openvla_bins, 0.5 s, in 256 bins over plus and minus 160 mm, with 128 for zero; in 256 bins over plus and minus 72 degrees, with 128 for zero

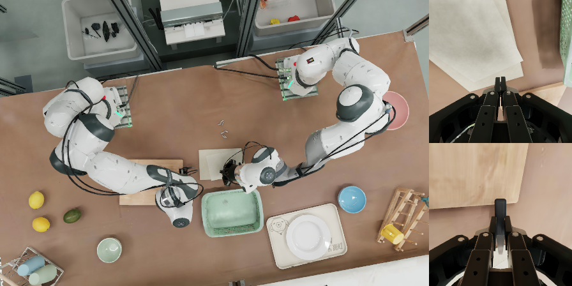R -152 140 1324, -5 -51 86, -12 -85 -51, 12. L 39 145 1282, -47 7 88, -26 94 -21, 4. Camera 1380, 0 -8 -100

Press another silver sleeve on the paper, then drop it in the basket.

129 128 128 128 128 128 0 143 178 104 116 128 149 0
